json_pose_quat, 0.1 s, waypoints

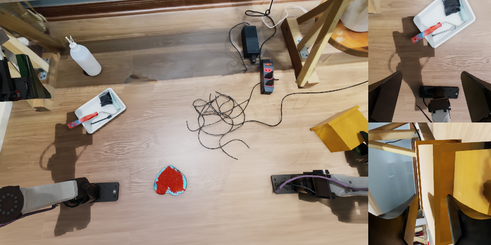R 156 -620 86, 98 -4 -19, -20 -5 -98, 42. L 274 449 303, 46 2 -89, 3 -100 0, 87. Camera 44 31 708, 31 0 -95, -4 -100 -2
{"right": {"position": [0.156, -0.620, 0.086], "rotation": [0.425, -0.552, 0.541, -0.471], "gripper": 0.042}, "left": {"position": [0.274, 0.449, 0.303], "rotation": [0.005, -0.972, -0.016, -0.235], "gripper": 0.087}}

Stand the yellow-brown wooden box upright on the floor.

{"right": {"position": [0.161, -0.618, 0.085], "rotation": [0.430, -0.551, 0.526, -0.485]}}
